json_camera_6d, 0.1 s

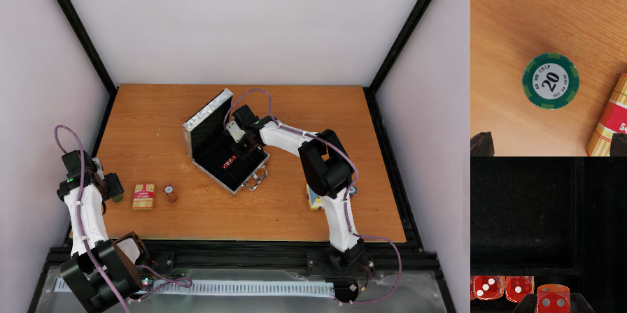R 14 -21 1051, -30 25 92, 66 -64 39, 14. L -404 110 894, -18 16 97, 88 -41 23, 58. Camera 934, -1 -52 -85
{"right": {"position": [0.014, -0.021, 1.051], "rotation": [-0.686, -0.727, -0.022, 0.663, -0.638, 0.392], "gripper": 0.014}, "left": {"position": [-0.404, 0.110, 0.894], "rotation": [-0.436, -0.897, 0.070, 0.881, -0.410, 0.234], "gripper": 0.058}}

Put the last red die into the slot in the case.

{"right": {"position": [0.015, -0.014, 1.058], "rotation": [-0.693, -0.721, -0.001, 0.661, -0.637, 0.397], "gripper": 0.000}, "left": {"position": [-0.404, 0.110, 0.894], "rotation": [-0.436, -0.897, 0.071, 0.882, -0.410, 0.233], "gripper": 0.059}}
